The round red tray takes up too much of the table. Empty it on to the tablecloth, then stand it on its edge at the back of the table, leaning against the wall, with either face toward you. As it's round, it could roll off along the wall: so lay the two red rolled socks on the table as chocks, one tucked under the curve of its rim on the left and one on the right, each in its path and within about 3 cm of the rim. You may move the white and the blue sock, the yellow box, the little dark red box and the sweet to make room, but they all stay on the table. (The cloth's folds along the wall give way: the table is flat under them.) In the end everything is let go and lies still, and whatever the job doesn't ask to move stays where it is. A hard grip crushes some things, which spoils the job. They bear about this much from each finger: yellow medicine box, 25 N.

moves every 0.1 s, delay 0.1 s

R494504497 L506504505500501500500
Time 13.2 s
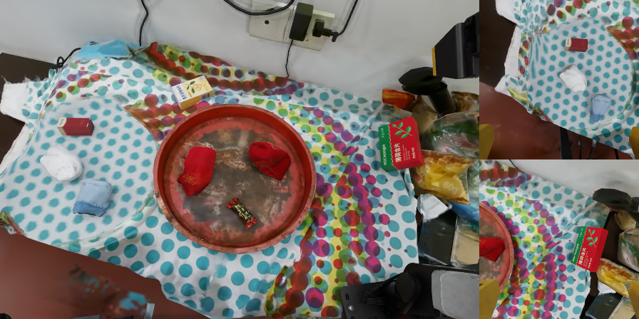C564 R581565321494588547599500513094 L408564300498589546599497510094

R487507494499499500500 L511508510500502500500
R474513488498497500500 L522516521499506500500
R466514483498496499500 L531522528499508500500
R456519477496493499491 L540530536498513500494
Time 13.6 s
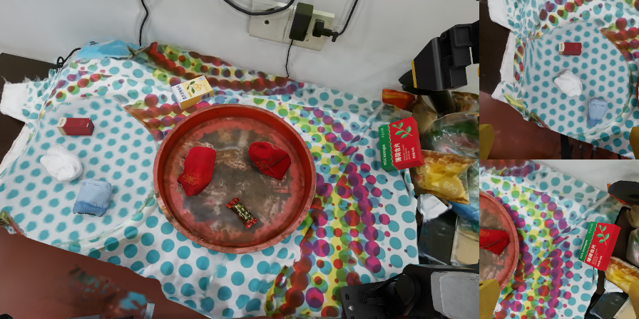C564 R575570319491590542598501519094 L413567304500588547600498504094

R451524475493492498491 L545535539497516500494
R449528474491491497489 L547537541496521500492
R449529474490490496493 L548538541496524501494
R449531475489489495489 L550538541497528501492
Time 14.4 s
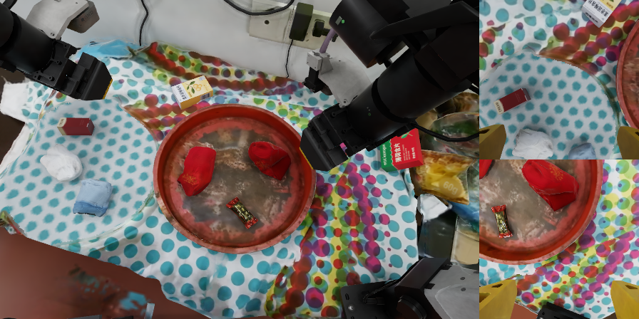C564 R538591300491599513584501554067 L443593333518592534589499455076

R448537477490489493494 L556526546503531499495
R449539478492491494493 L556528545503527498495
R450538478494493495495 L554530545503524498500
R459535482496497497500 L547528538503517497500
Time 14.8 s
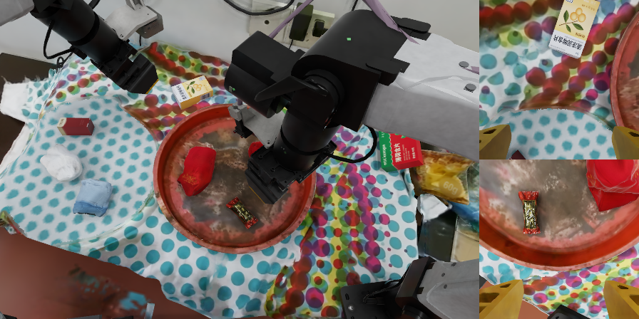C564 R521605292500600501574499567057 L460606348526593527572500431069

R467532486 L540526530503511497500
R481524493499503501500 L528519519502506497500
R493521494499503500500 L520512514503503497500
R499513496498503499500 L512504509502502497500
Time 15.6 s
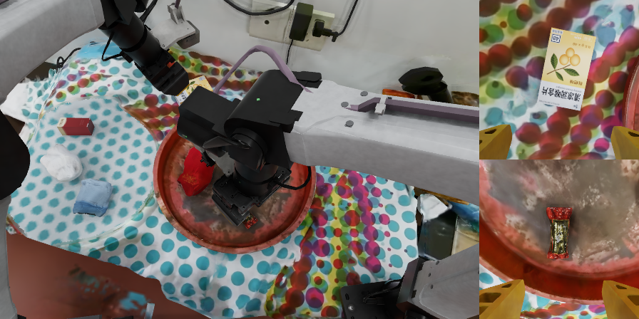C564 R511618289501600500573499569056 L471617357529592525564500423069

R498502498 L508498504501502497500
R499501498 L507498503
L505498502
L503498501
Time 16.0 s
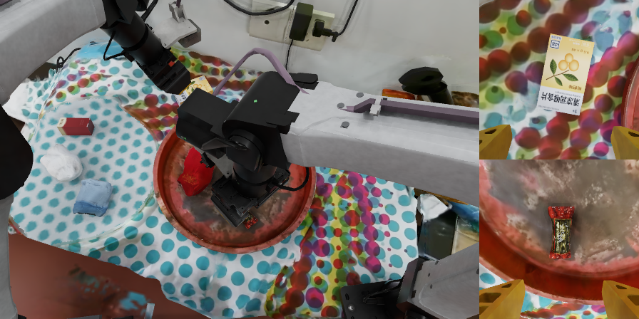C564 R511618288502600498574500568056 L472617358531592525564499423069

L502499501
hold
hold
hold
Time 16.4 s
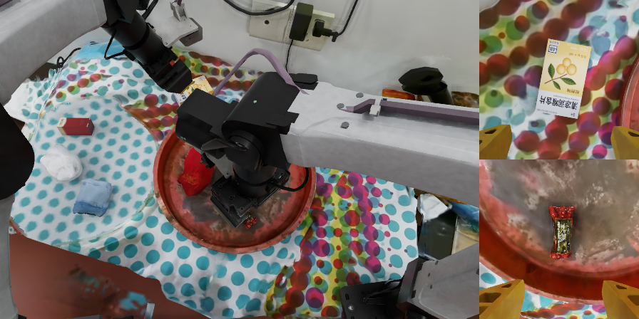C564 R511618288502600498574500568056 L473617358532591525563499422069

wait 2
R499509501501501500500 L501506501501501500500
R499518501501502500500 L504512503501503499500
R502533501500505499500 L507524502501510497494
R504545500499508498500 L510537500500515496494
R505546499499506497500 L512545498499515496500
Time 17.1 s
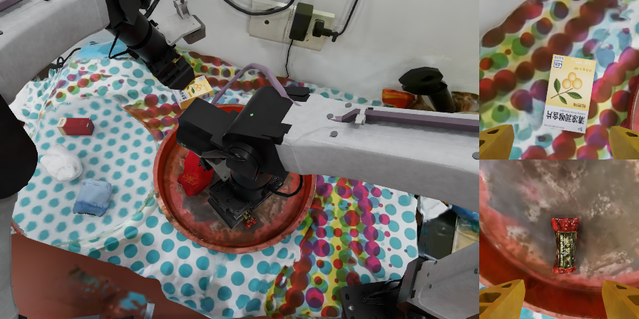C564 R509625289499600500575501566056 L475618362537588529559503419065

R507541499498505497500 L512547497497513497500
R505528500499503498500 L510541496496508498500
R505519500 L509534497497505499500
R504510501 L508522498498503500500
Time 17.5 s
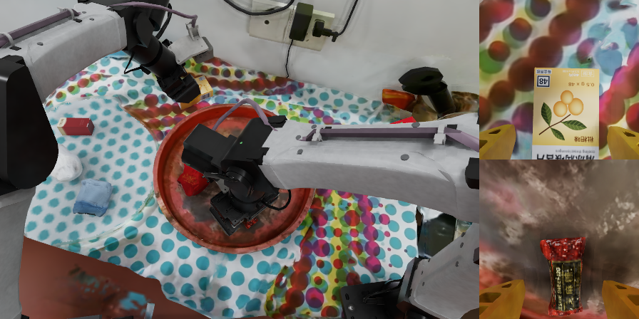C564 R510637288500600499578500563056 L479631364542587525549501413063

R504506501 L506514497
R503504501 L504508497
R503503501 L501503499
R503503501
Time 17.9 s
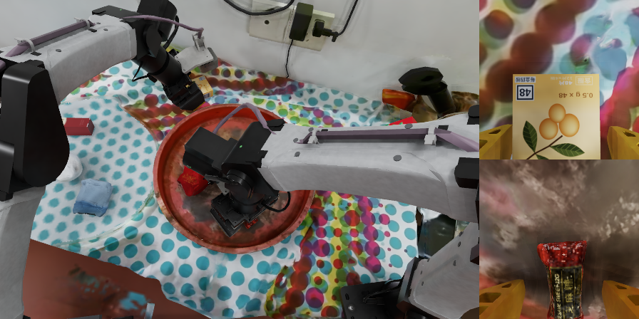C564 R510639288500600499578500563056 L481636363543588522547499412063

R503503501
R503503501
R502502501
hold
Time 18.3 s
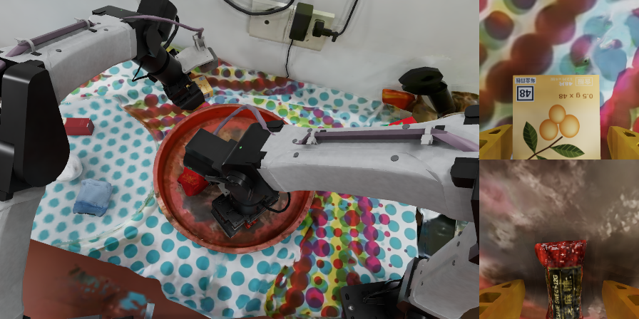C564 R510639288501600499578500563056 L481636363543588522547499412063

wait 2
R500500501500500500495 L500500500500499500495
R500500501500500500495 L500500500500499500495
R500500501500500500495 L499500499500499500495
R500499501500500500495 L499500499500500500495
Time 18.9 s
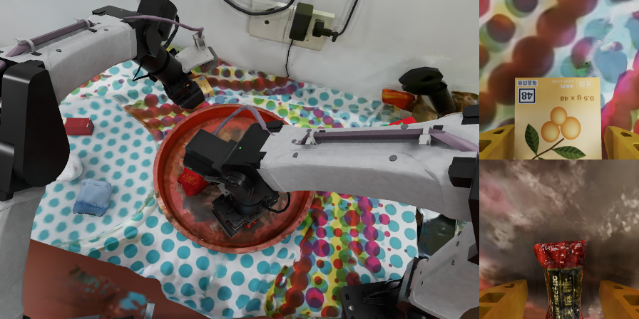C564 R510640288501600499578500563051 L481636363543587523547500412059

R500499501500500500495 L499501498499500500495
R500499500500500500495 L499501497499500500495
R499499500500500500495 L499501498499500500495
R499499500500500500495 L499501497499500500495
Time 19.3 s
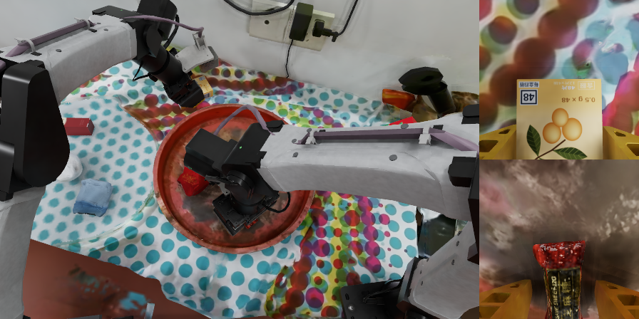C564 R510640288501600499578500562044 L481636364543587523547500412052

R499499500500500500495 L499500498
R499499500500500500495 L499500498
R499499501500500500495 L499500498
R498499501500500500495
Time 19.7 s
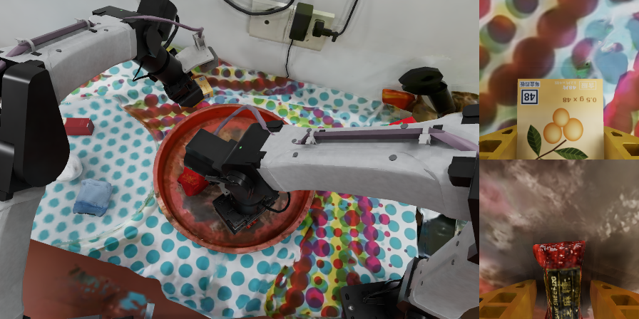C564 R510640288501600498578500562037 L481636363543587523547500412049

R498499501501500501495
R498498501501500501495
R499498500500500501495 L500498500
R499498500500500501495 L500497501
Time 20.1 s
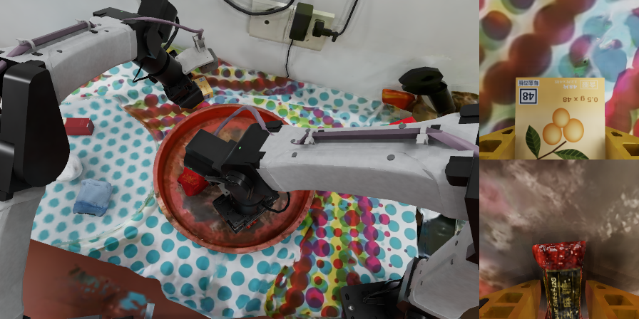C564 R510640288502600498578500562030 L481637363543587522547499412049

R498498501501500501495 L500497501
R499498501 L500497501
R499498501 L500497501
R499498500 L500497501
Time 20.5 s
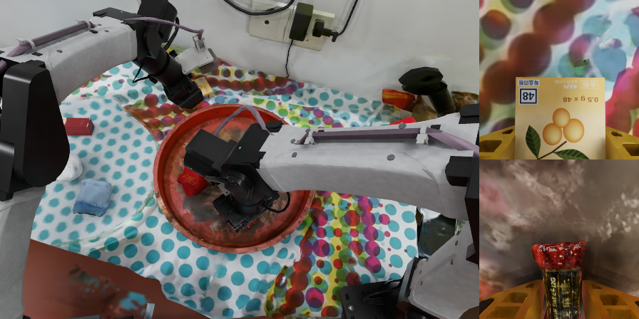C564 R510640288502600498578500562026 L481637363543587522547499412049

L500497501
R499498500500500500495 L501497501501500500495
R499498501500500500495 L501497501501500500495
R499498501500500501495 L500497501501500500495
R498498501501500501508 L500498501501500500495
L500498501
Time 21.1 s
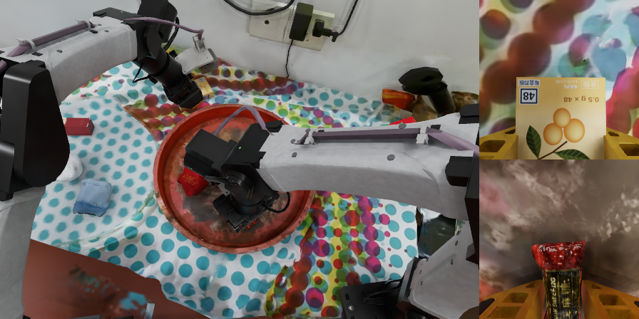C564 R510640288502600498578500562025 L481637363543588522547499412045

L500498501
R496491503 L501490505500500500508
R492484506 L503483509
R498470506 L497470507502499499500
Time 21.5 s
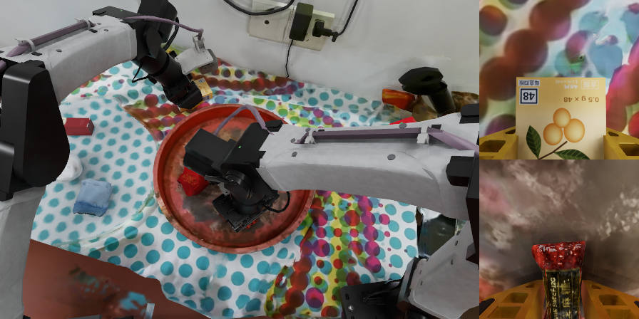C564 R510639288502600498578500562025 L481635362543588520547497412045

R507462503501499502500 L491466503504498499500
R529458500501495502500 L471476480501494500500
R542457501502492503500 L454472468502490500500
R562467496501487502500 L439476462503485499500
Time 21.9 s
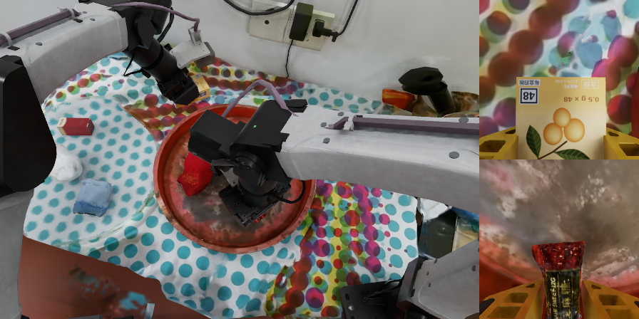C564 R515627288501600498578500562025 L478629357542588521548497412045

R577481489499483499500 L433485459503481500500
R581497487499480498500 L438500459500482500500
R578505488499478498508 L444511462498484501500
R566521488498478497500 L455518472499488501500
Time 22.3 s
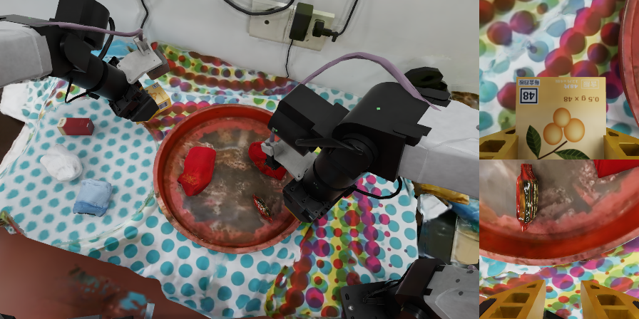C564 R535618288498600501574501567024 L460623344540587530560500420045

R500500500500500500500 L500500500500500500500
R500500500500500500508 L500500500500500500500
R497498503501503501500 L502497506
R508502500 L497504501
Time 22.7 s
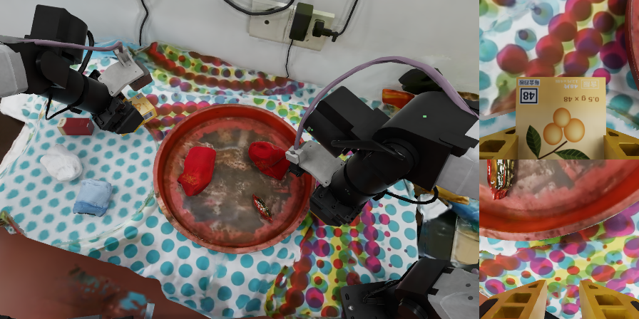C564 R546618287498600502569500573022 L452625338538587531566499424045

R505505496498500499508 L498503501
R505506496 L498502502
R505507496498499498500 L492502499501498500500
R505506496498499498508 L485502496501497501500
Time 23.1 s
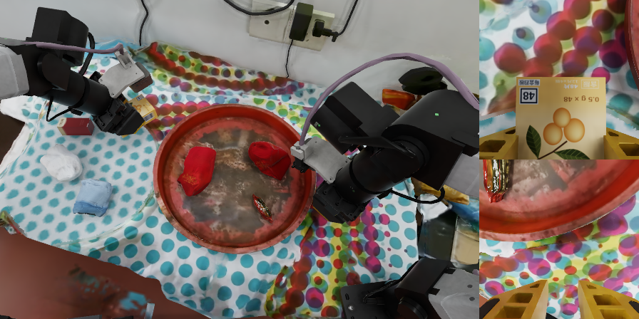C564 R546617288497600504570500571020 L452626338538587531565498424045

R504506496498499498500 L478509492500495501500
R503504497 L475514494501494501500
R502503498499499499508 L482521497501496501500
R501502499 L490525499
